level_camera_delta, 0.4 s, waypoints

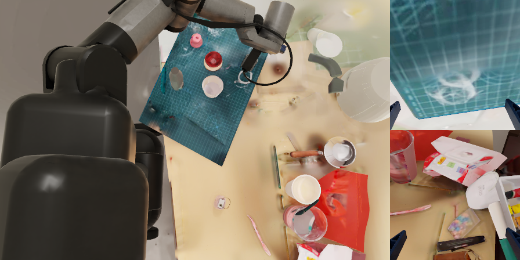R 125 781 -337, 77 60 21, 26 -1 -96, 101. L 234 936 482, 9 94 32, -87 -8 48, 101. Camera 955, 0 99 17, 100 0 0

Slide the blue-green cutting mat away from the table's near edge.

L500504499500500500500
